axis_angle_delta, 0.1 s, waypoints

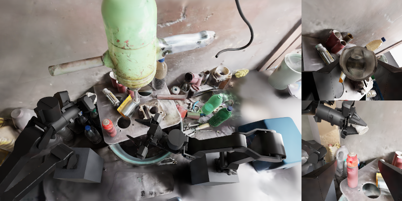R 105 61 196, 38 92 -4, 92 -38 0, 70. L 216 248 238, 83 -43 -36, -9 -74 66, 42. Camera -126 1 835, 50 -1 -87, 2 -100 2

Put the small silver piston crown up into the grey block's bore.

right position: -0.3 -1.5 0.8; rotation: 0.77 -0.62 -0.14 0.3; gripper: 7.5
left position: 0.0 0.0 0.0; rotation: -0.62 0.73 0.27 0.6; gripper: 0.0
